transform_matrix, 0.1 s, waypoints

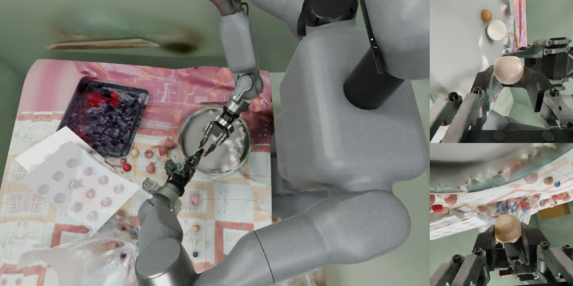R 302 -38 127, 58 70 -42, -73 67 12, 32. L 311 -28 130, -43 -75 -50, -25 -43 87, 34. Camera 261 208 1064, 0 -29 -96, -100 1 0
right matrix: -0.366 -0.728 0.579 0.302 -0.232 0.674 0.701 -0.038 -0.901 0.122 -0.416 0.127; gripper: 0.032
left matrix: 0.867 -0.248 -0.431 0.311 -0.498 -0.433 -0.752 -0.028 0.000 0.867 -0.499 0.130; gripper: 0.034

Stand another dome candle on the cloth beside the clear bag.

right matrix: -0.363 -0.730 0.579 0.301 -0.233 0.673 0.702 -0.037 -0.902 0.120 -0.414 0.127; gripper: 0.058
left matrix: 0.867 -0.248 -0.432 0.312 -0.498 -0.432 -0.752 -0.028 0.000 0.867 -0.498 0.130; gripper: 0.000
